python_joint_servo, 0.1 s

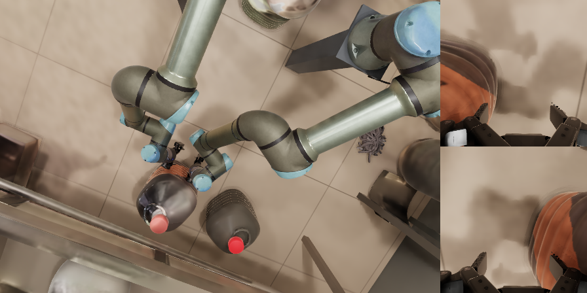R joints -120 23 30 -154 -95 64, -729 -20 149, -13 16 -98, -99 4 14, 87. L joints 270 19 45 -163 -68 -82, -712 67 153, -14 -37 -92, 99 -12 -10, 87. Camera -314 85 1531, -18 -14 -97, 43 -90 5
right.servo_j([-2.093, 0.402, 0.516, -2.680, -1.652, 1.113])
right.gripper.move(0.087)
left.servo_j([4.716, 0.327, 0.778, -2.837, -1.194, -1.423])
left.gripper.move(0.087)

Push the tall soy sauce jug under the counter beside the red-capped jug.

right.servo_j([-2.092, 0.397, 0.518, -2.680, -1.652, 1.114])
right.gripper.move(0.088)
left.servo_j([4.716, 0.324, 0.769, -2.827, -1.194, -1.423])
